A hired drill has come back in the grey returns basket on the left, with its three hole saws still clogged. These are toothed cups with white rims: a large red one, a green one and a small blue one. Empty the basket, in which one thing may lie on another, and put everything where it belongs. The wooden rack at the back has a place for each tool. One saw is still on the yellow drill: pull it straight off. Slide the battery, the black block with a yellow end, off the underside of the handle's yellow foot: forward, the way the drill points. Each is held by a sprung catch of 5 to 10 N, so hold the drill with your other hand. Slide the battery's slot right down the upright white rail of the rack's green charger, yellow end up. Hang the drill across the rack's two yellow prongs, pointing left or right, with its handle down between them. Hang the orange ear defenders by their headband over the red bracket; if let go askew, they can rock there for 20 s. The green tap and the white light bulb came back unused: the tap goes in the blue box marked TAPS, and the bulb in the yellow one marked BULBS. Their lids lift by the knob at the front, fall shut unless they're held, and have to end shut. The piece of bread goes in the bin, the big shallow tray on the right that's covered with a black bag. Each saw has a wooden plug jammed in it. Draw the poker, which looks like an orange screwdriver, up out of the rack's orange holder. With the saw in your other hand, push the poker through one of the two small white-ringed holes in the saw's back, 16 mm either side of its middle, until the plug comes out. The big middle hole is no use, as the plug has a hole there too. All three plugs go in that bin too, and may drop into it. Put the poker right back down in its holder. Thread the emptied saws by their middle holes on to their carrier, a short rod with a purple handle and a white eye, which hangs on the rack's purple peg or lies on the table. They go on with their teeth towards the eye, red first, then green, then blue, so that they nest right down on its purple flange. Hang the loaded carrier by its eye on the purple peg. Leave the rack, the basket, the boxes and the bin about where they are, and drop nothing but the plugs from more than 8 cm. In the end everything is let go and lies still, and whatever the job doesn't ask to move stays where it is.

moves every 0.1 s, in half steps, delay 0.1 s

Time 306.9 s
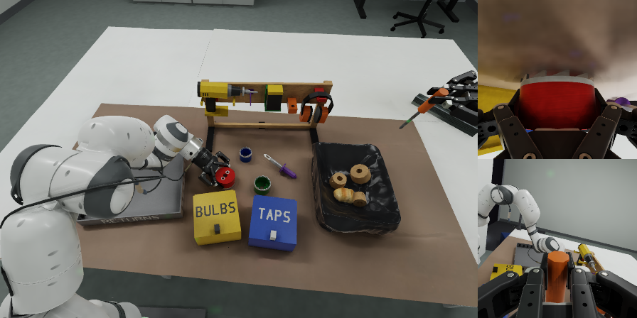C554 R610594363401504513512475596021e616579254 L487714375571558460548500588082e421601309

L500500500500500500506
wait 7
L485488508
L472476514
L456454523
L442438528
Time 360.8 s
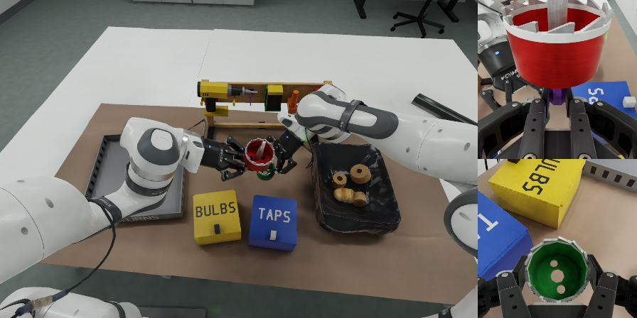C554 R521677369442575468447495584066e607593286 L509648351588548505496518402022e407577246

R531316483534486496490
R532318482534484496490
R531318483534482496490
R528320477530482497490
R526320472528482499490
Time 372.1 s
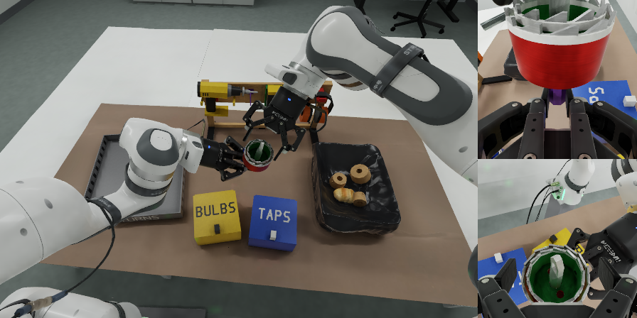C554 R510625344451574453417477550088e600584271 L509648351588548506496519402022e407577245

R508504503
R507502502
R506500500
hold
hold
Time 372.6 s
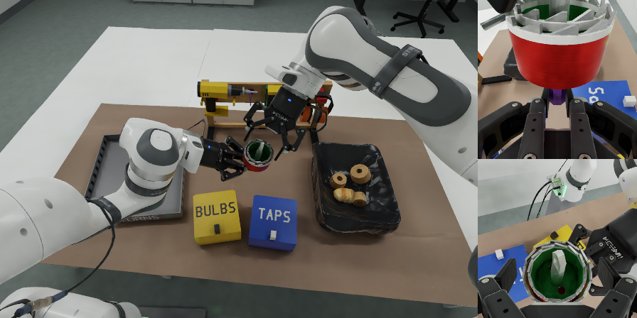C554 R511626344452575454416477550088e600583271 L509648351588548505496518402022e407577245

hold
R512492513
R523484525
R537466544
R547446558
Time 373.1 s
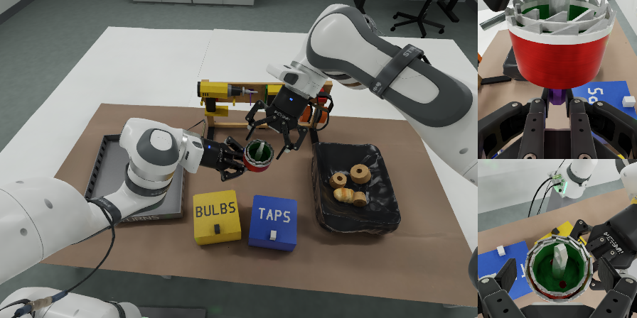C554 R514625347454577457416478550088e601584272 L509648351588548505496518402022e407577245

R550440571493500507490
R548444580488504511490
R527500586481514520490
R505556589473522527500
R484608587467532532500
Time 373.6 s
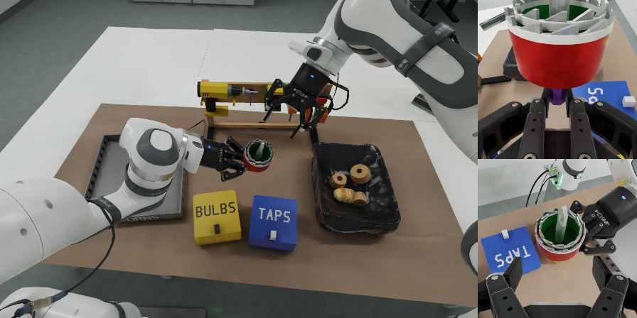C554 R524621360448575459420474554078e604588279 L509648351588548505496518402022e407577245

R472632582466540536500
R469642576464546535500
R472644571464550532500
R472640568467556527500
R472638568468560524500
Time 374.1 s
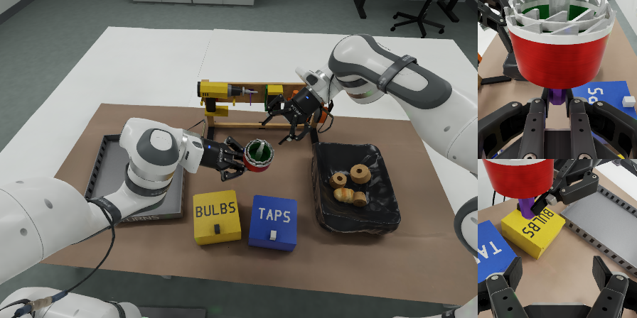C554 R521649377426558467445473579078e610593287 L509648351588548505496518402022e407577245

R471638569468564518500
R472638571467568514500
R471640572467572508500
R468642575466576504500
R465638572466574498500
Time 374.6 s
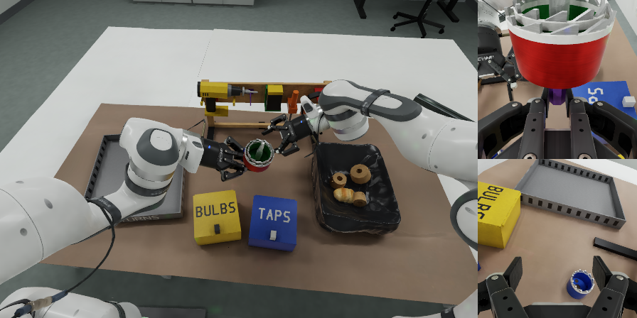C554 R520677392415552497485482597078e612597291 L509648351588548505496518402022e407577245

R460634569466574495500
R460612557468564497500
R461594549472554499500
R467558532477536504500
R472530520483522508500
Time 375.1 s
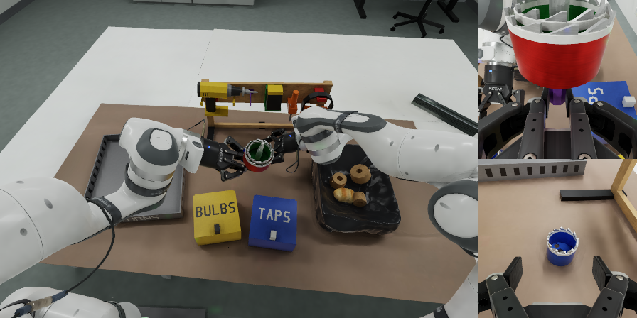C554 R518698402423560521521493598078e608601295 L509648351588548505496518402022e407577245

R474512513485514511500
R475502511487510512500
R471502510488508514500
R470500508489508512500
R471502507491506511500
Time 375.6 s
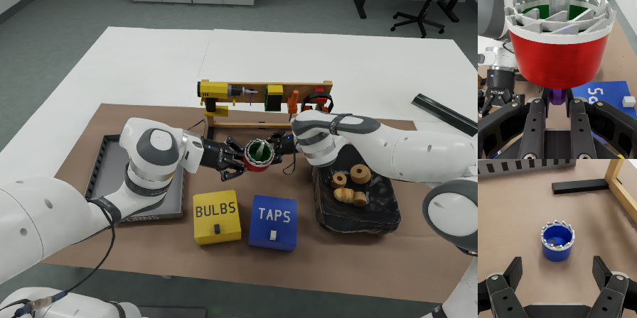C554 R518700403423560522525496597078e606603297 L509648351588548505496518402022e407577245

R477502507494504508500
R485502508497502506500
R494502505
hold
hold
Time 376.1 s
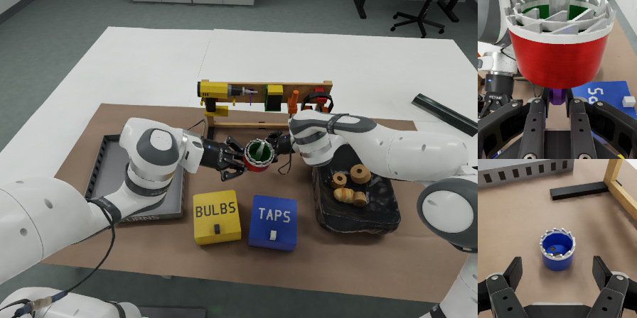C554 R515700404421558522527500596078e606604298 L509648351588548505496518402022e407577245

R500496497
R500496497
R502496496
R503498497
R504498496
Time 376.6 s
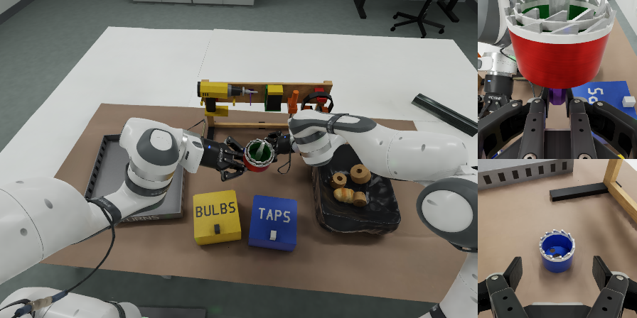C554 R515700404421557522527500596078e606605299 L509648351588548505496518402022e407577245

R504498496
R504498496
R504498496
R504498496
R504498496
R504498496
R503500497
R502500496
R502502496
R502502496
R503502494
R486514499
R470526503
R450540513
R432554521
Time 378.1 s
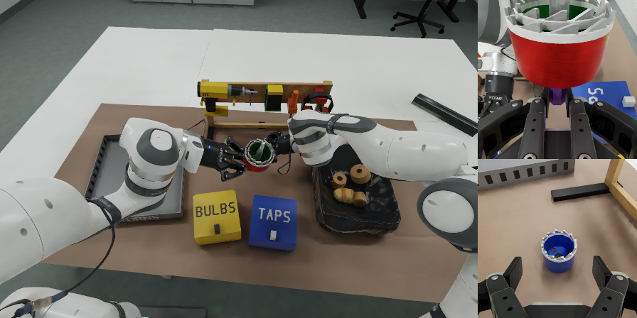C554 R513701403421558522527500596078e605605299 L509648351588548505496518402022e407577245

R429558529
R433556539
R448546541
R462538542
R477528537
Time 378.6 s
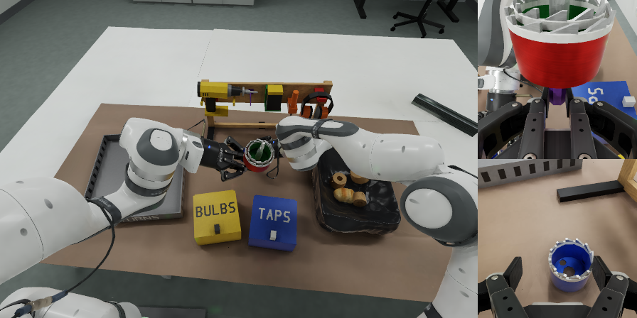C554 R504707404421558522527501596078e601610303 L509648351588548505496518402022e407577245

R483524532
R487520528
R489518526
R487518525
R487520525
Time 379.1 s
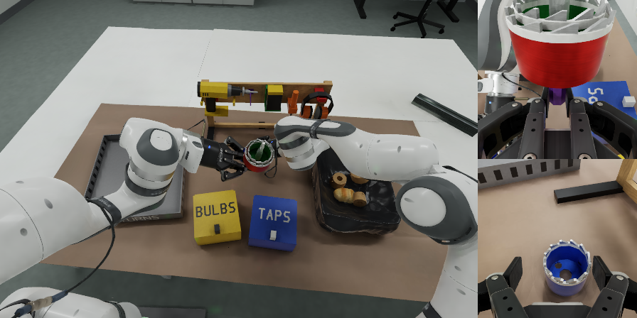C554 R503708405421557522527500596078e600612304 L509648351588548505496518402022e407577245

R488518522
R492512518
R495504512
R500498506
R501494501
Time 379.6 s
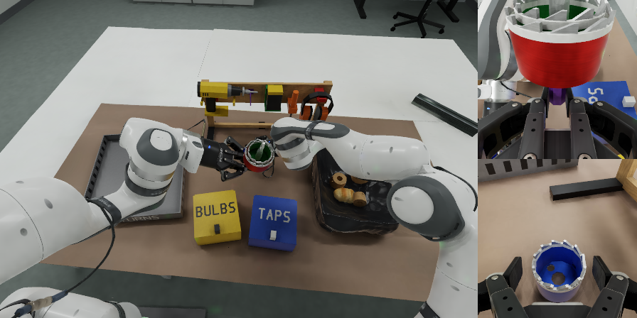C554 R501711408421558522527499596078e599615306 L509648351588548505496518402022e407577245

R503494497
R503496494
R503496494
R502496493
R502496493
R502496493
R502496493
R502498493
R502498493
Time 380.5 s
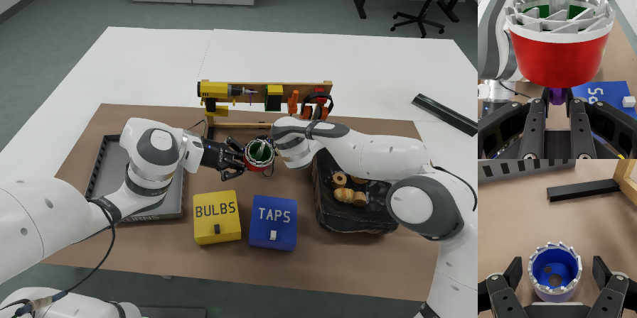C554 R501710408421557523527499596078e599616306 L509648351588548505496518402022e407577246

R502500493
R502500493
R502502493
R503500494
R503500497
